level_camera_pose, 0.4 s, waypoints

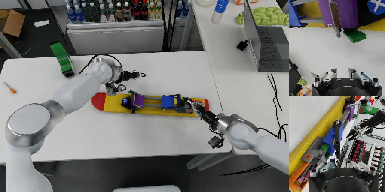R 191 805 405, -58 33 75, -42 -90 7, 22. L -9 840 564, 61 65 45, -79 57 25, 29. Camera 896, 0 88 47, 100 0 0
R548701351442533575458410507022 L498710391561565545421557525029

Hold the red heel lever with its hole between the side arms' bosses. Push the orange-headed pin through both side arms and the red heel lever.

R568699337449538577488408537021 L469709387545585528418527551030
